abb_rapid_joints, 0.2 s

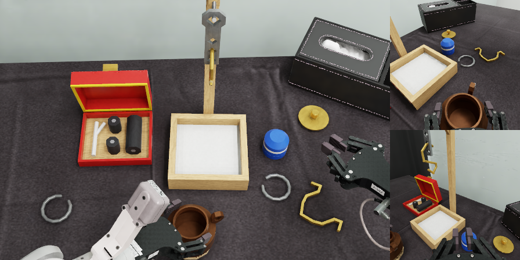R joints 75 74 -113 -100 75 -29 9, 498 -198 190, 73 67 -14, 68 -73 0, 13. L joints -25 50 61 -110 -45 13 2, 415 23 78, 58 -68 -44, -76 -65 0, 70. Camera 89 13 838, 56 0 -83, 1 -100 0
T_ROB_R: MoveAbsJ [75.1,74.3,-112.6,-99.7,75.3,-29.2,9.3], vmax, fine, tool0;
T_ROB_R: g_MoveTo 12.6;
T_ROB_L: MoveAbsJ [-25.0,49.7,61.3,-109.6,-44.5,13.1,2.0], vmax, fine, tool0;
T_ROB_L: g_MoveTo 70.4;

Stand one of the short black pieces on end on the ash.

T_ROB_R: g_MoveTo 13.0;
T_ROB_L: MoveAbsJ [-25.2,53.0,59.4,-113.2,-47.4,15.2,2.6], vmax, fine, tool0;
T_ROB_L: g_MoveTo 71.4;
